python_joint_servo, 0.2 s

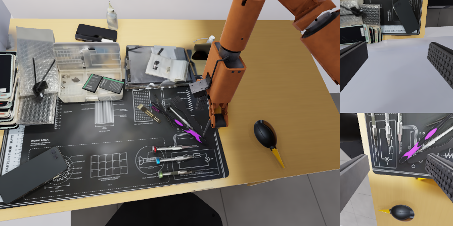R joints 152 -94 -134 -58 51 118 -44, 382 -81 130, -27 3 -96, 96 0 -27, 70. L joints -133 -102 -113 116 -134 147 142, 382 391 339, -3 -1 -100, -100 2 3, 73. Camera 200 88 608, 40 -17 -90, -13 -98 13
right.servo_j([2.647, -1.641, -2.343, -1.004, 0.893, 2.053, -0.767])
right.gripper.move(0.070)
left.servo_j([-2.313, -1.772, -1.969, 2.022, -2.331, 2.567, 2.476])
left.gripper.move(0.073)

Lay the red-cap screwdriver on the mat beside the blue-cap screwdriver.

right.servo_j([2.645, -1.634, -2.342, -1.008, 0.896, 2.057, -0.771])
right.gripper.move(0.073)
